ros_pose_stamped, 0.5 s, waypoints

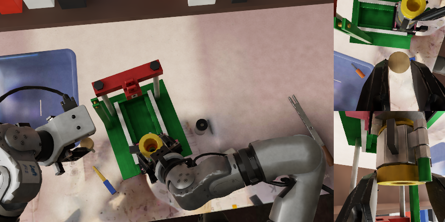R 252 40 126, 59 36 -72, -53 85 -1, 50. L 249 162 225, 16 -45 -88, -93 -38 3, 24. Camera 107 22 899, 27 -3 -96, -9 -100 0
right_pose: {position: {x: 0.2518, y: 0.0401, z: 0.1262}, orientation: {x: -0.257, y: 0.891, z: 0.096, w: 0.361}}
right_gripper: {position: 0.0500}
left_pose: {position: {x: 0.2492, y: 0.1619, z: 0.2247}, orientation: {x: 0.806, y: -0.537, z: 0.197, w: 0.149}}
left_gripper: {position: 0.0236}

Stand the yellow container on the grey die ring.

right_pose: {position: {x: 0.2513, y: 0.0380, z: 0.1241}, orientation: {x: -0.237, y: 0.899, z: 0.089, w: 0.358}}
right_gripper: {position: 0.0092}
left_pose: {position: {x: 0.2492, y: 0.1620, z: 0.2246}, orientation: {x: 0.807, y: -0.537, z: 0.197, w: 0.149}}
left_gripper: {position: 0.0000}
